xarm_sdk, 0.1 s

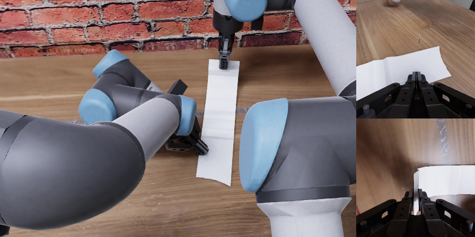R 855 -151 90, -8 2 -100, -96 26 8, 8. L 637 -58 22, -42 -67 -61, -84 54 -1, 1. Camera 93 60 799, 63 -8 -77, -12 -99 0
right.set_servo_cartesian([855.1, -150.8, 89.9, 175.4, -0.3, -104.9])
right.set_gripper_position(81)
left.set_servo_cartesian([637.1, -57.8, 22.2, -179.2, -52.2, -123.5])
left.set_gripper_position(11)

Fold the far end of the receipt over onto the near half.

right.set_servo_cartesian([857.0, -149.7, 90.1, 176.4, -0.2, -104.9])
right.set_gripper_position(0)
left.set_servo_cartesian([637.2, -57.6, 22.2, -179.3, -52.2, -123.4])
left.set_gripper_position(0)
